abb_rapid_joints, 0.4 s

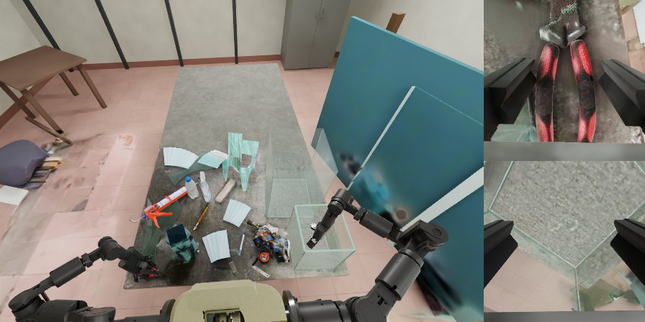R joints 4 35 -4 -100 94 90 8, 340 -435 135, -3 1 -100, 59 -80 -3, 77. L joints -112 -20 144 -119 -75 70 65, 286 450 19, -14 -26 -96, -95 29 6, 58. Camera -42 -50 1268, 65 -3 -76, -7 -100 -2
T_ROB_R: MoveAbsJ [4.5,35.2,-4.4,-99.9,93.9,89.9,8.4], vmax, fine, tool0;
T_ROB_R: g_MoveTo 76.9;
T_ROB_L: MoveAbsJ [-112.3,-20.1,144.4,-118.9,-74.9,69.5,65.1], vmax, fine, tool0;
T_ROB_L: g_MoveTo 58.2;

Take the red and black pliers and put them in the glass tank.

T_ROB_L: MoveAbsJ [-111.5,-19.1,144.0,-118.8,-76.3,68.4,66.6], vmax, fine, tool0;
T_ROB_L: g_MoveTo 60.0;
